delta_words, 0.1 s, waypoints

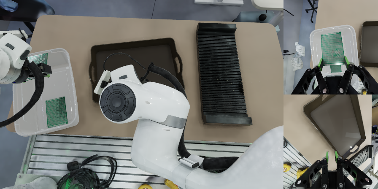R -5 626 217, 10 93 35, 40 -37 84, 24. L -373 589 282, -8 95 31, 97 0 25, 80. Camera 741, 0 94 34, 100 0 0

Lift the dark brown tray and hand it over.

R right 2 down 8 near 6 tipaway 4 ccw 12 tipright 2 open 1 L down 1 away 1 tipaway 0 close 40
